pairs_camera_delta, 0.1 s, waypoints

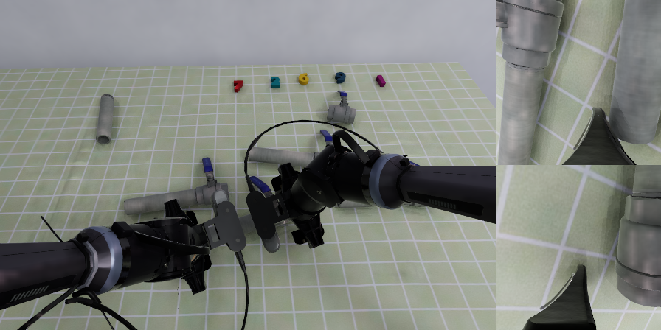R 77 90 597, -12 33 93, -34 -90 28, 69. L -99 137 562, -4 18 98, 34 93 -16, 45. Camera 551, -2 -62 -78

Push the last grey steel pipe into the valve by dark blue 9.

R: position x=+5 y=-5 z=-15 rotation rx=+0.1 ry=+0.5 rz=+0.8 grip=+1 | L: position x=+0 y=+1 z=-8 rotation rx=-0.1 ry=+0.4 rz=+0.6 grip=+8
